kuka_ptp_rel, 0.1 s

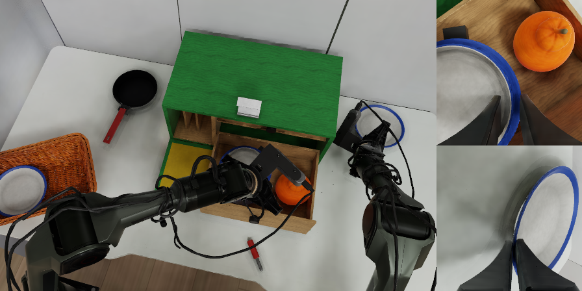R joints 1 130 -80 -84 16 9, 544 -368 24, 63 -26 -73, 68 -28 68, 3. L joints -54 115 -92 14 47 -25, 320 -83 154, 35 -27 -90, -60 -80 0, 17. Camera 12 -48 990, 42 8 -91, 20 -98 0

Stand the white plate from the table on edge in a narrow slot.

R: GRIP(0.0)
L: PTP_REL {A1 -0.14, A2 -0.78, A3 -0.95, A4 -0.35, A5 1.64, A6 0.46}
L: GRIP(18.2)
